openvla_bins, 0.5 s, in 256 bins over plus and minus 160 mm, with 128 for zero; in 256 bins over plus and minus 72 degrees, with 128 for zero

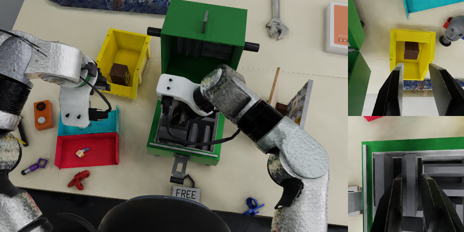R 3 6 620, -52 36 77, 20 -83 52, 14. L -164 -64 565, 3 7 100, -99 -11 4, 24. Camera 683, 0 -40 -92

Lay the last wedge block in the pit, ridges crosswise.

127 129 136 135 129 127 0 128 128 128 128 128 128 77
